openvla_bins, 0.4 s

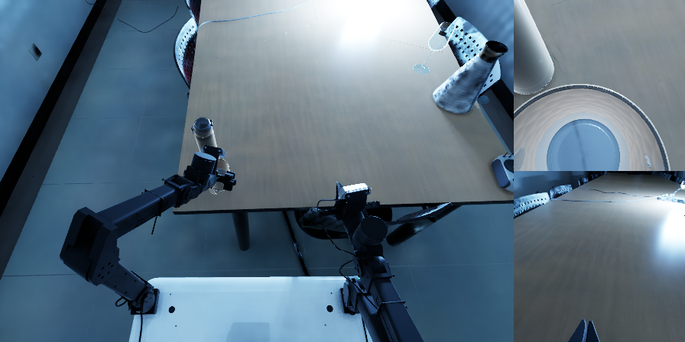R 244 47 798, -17 -79 59, 99 -15 8, 0. L -131 8 919, 22 -19 96, 96 23 -17, 75. Camera 891, 0 -52 -86

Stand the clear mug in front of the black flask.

128 128 128 128 128 128 0 101 129 134 127 105 91 179
